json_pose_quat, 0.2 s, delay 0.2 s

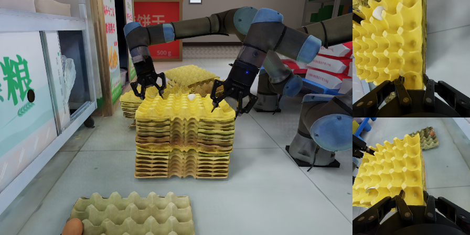R 588 228 188, -30 42 -86, 95 4 -31, 60. L 344 420 196, 37 10 -92, -93 2 -37, 61. Camera 443 1166 453, 6 -94 -33, -100 -6 0
{"right": {"position": [0.588, 0.228, 0.188], "rotation": [0.264, -0.690, -0.672, -0.043], "gripper": 0.060}, "left": {"position": [0.344, 0.420, 0.196], "rotation": [0.169, -0.692, 0.695, -0.099], "gripper": 0.061}}

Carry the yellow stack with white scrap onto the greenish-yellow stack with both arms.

{"right": {"position": [0.587, 0.229, 0.178], "rotation": [0.265, -0.689, -0.673, -0.041], "gripper": 0.027}, "left": {"position": [0.344, 0.421, 0.187], "rotation": [0.170, -0.692, 0.695, -0.097], "gripper": 0.028}}
